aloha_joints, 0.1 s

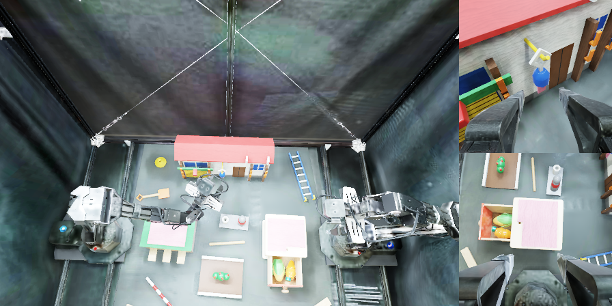R joints -2 -50 20 1 92 -1, -5 -302 341, 0 45 -90, 100 2 0, 45. L joints 4 11 33 98 51 -129, 198 41 129, 80 -47 -36, -52 -86 -4, 39. Camera -216 4 1238, 43 -1 -90, 2 -100 2
[0.072, 0.197, 0.572, 1.708, 0.884, -2.253, 0.61, -0.030, -0.874, 0.348, 0.024, 1.613, -0.025, 0.70]

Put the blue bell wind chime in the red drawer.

[0.072, 0.197, 0.572, 1.708, 0.884, -2.252, 0.60, -0.031, -0.874, 0.348, 0.024, 1.612, -0.025, 0.70]
